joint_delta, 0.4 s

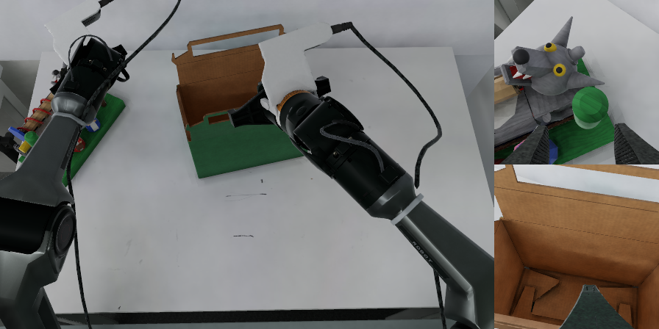R joints 42 97 -94 -21 48 26, 385 -20 290, 71 30 -64, 39 -92 1, 0. L joints -11 114 -101 31 58 -62, 503 310 166, 45 41 -79, 66 -75 -1, 40. Camera 4 -3 850, 42 1 -91, 0 -100 -1

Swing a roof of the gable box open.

R500502580450404555500 L500500500500500500501
